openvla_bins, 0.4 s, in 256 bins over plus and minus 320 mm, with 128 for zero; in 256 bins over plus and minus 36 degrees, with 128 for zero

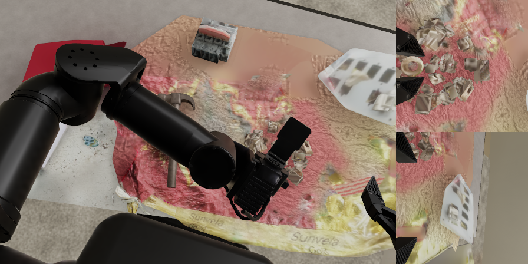R 403 94 671, 12 -64 76, 99 13 -4, 103. L 178 79 809, 29 -5 96, 79 57 -21, 32. Camera 859, 0 -26 -97

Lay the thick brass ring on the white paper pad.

128 128 128 128 128 128 255 123 124 115 128 127 128 0
